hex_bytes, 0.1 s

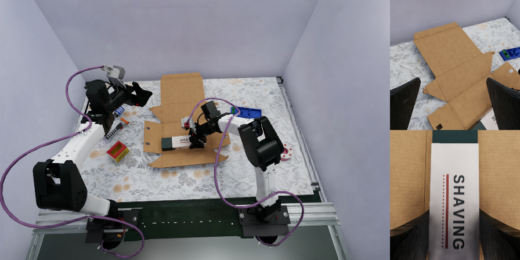R -29 888 483, -80 59 -9, -11 -1 99, 56. L -226 646 592, 53 14 84, 84 -23 -49, 91. Camera 913, 0 85 53, 100 1 0

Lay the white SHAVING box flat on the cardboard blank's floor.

800800800800800800C2E7C08187F27B77DB83C0A7
